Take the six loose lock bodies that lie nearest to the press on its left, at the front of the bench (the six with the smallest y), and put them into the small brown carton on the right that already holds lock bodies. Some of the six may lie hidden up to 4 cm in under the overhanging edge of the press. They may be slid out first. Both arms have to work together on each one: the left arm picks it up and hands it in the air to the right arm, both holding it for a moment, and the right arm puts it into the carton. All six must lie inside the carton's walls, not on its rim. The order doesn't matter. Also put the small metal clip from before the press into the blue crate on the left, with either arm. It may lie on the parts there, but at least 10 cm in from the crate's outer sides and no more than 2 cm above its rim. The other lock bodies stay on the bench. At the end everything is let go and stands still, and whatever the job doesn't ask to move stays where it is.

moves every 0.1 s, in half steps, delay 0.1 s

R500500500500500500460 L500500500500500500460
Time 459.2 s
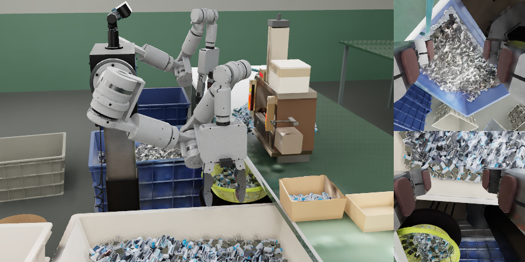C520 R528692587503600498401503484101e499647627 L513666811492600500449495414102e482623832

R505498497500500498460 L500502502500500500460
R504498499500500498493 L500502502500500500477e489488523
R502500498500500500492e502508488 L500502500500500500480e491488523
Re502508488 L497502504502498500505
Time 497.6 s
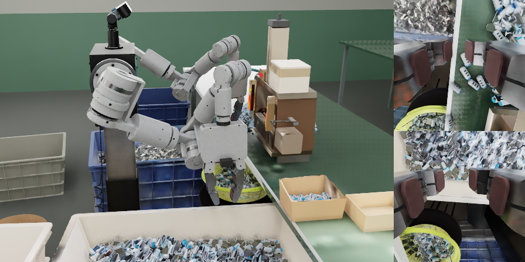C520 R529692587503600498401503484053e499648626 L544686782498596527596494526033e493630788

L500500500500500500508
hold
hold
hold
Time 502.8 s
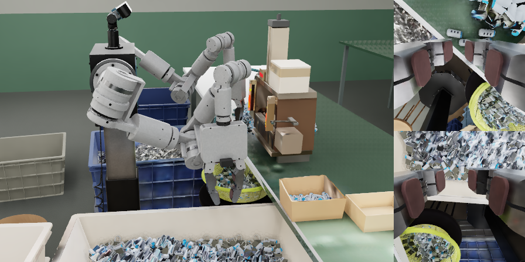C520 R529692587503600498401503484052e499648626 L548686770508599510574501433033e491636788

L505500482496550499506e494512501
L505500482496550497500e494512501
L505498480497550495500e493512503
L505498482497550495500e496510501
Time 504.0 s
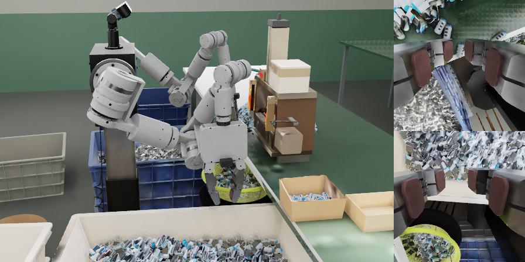C520 R529692587503600498401503484052e499648626 L551685760518598492475497403033e488642790

L503498492501532494507e496508501
L503498492501526494500e496506501
L501496494501522494500e496506501
L501496494501520496507e498504500
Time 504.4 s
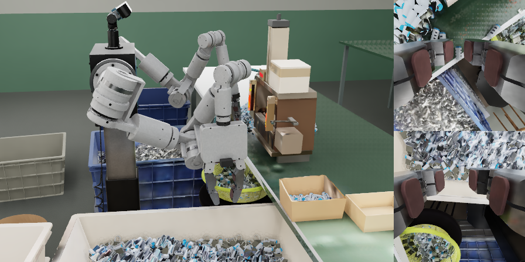C520 R529692587503600498401503484053e499648626 L552684758521597489454499411034e487644790

L503498496501516496500e498504500
L501500496501512496500e498504500
L500500498500506498500e498502500
L500500500500502500507e500500500
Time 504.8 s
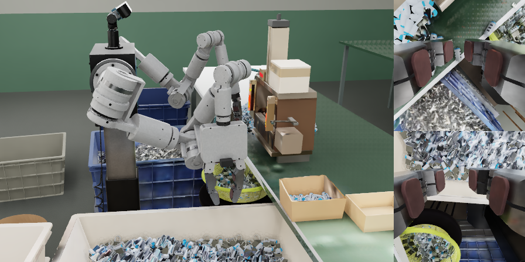C520 R529692587503600498401503484052e499648626 L552684757522597487445501417035e487645790

hold
hold
hold
L500500500500500500507
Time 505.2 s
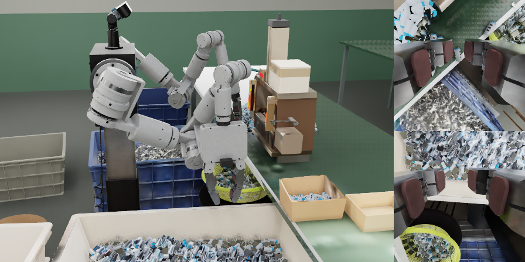C520 R529692587503600498401503484052e499648626 L552684757522597486444501417036e487645790

hold
hold
hold
L500500498500500500508
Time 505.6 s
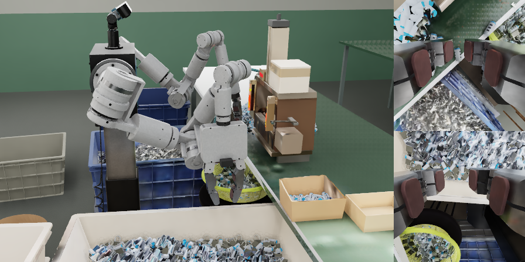C520 R529692587503600498401503484053e499648626 L552684757522597486444501417036e487645790

hold
hold
hold
L500500500500500500505
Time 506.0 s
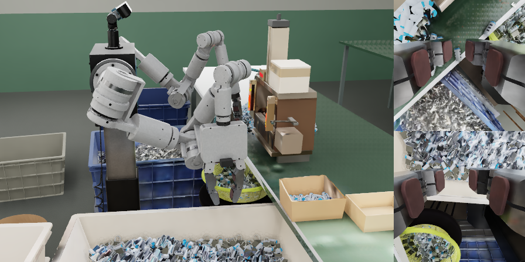C520 R529692587503600498401503484052e499648626 L552684757522597486444501417038e487645790

hold
hold
hold
L500500500500500500507
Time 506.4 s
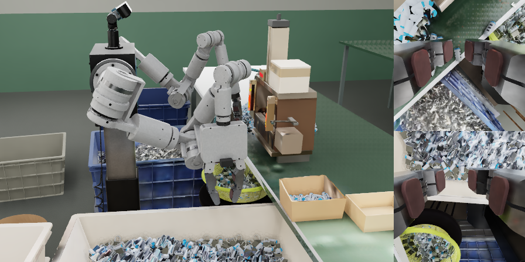C520 R529692587503600498401503484052e499648626 L552684757522597486444501417037e487645790

hold
hold
L500500500500500500505
hold
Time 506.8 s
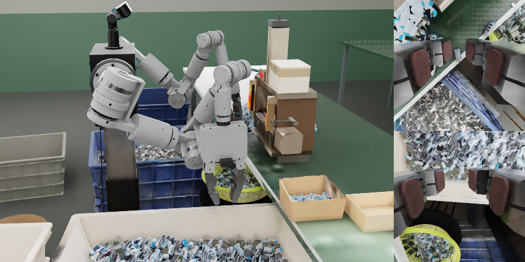C520 R529692587503600498401503484053e499648626 L552684757522597486444501417039e487645790

hold
hold
L500500500500500500507
hold
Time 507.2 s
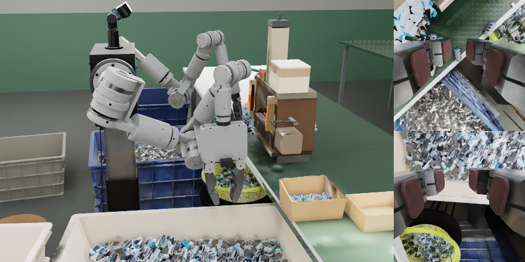C520 R529692587503600498401503484052e499648626 L552684757522597486444501417039e487645790

hold
L502512500
L504524499500500500508
L502528498
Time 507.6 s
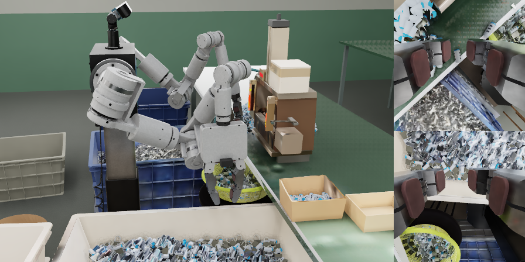C520 R529692587503600498401503484052e499648626 L553685756522596486444501417040e486645790

L502528498
L502526500e493510521
L502522502500500500506e493508523
L501516504
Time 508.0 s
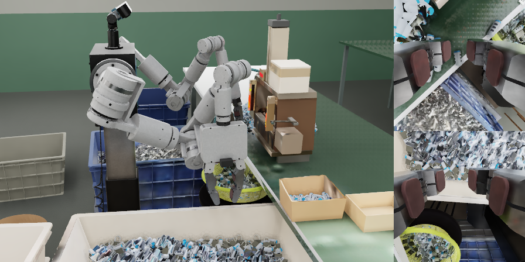C520 R529692587503600498401503484053e499648626 L554690756522596486444501417039e484648792

L500512500
L500508500500500500496
L500506500500500500494
L500504500500500500489
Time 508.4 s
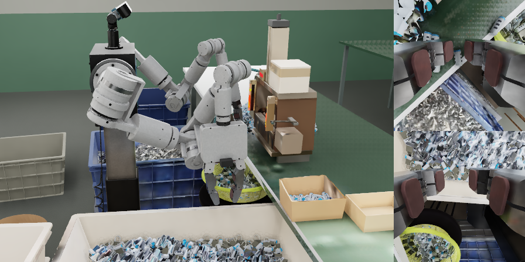C520 R529692587503600498401503484053e499648626 L553693756522597486444501417031e483650794

L500502502500500500490
L500502500e500496512
L500504500e500496512
L500504502
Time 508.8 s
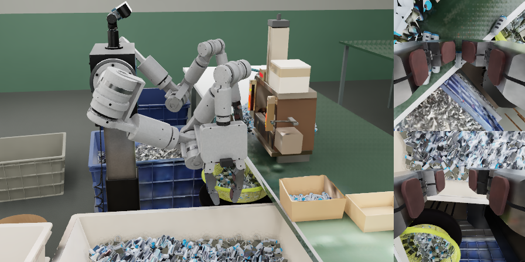C520 R529692587503600498401503484052e499648626 L553694756522597486444501417016e483650795

L500504500
L500504500
L500506502
L500506502
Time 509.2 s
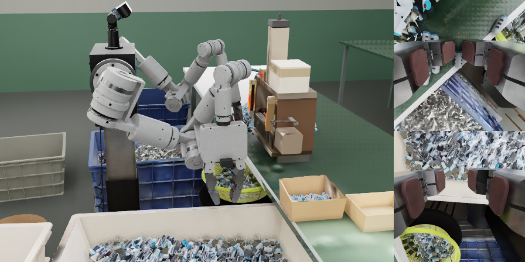C520 R529692587503600498401503484052e499648626 L554694756522596486444501417017e483650795

L500506500
L500504500
hold
hold
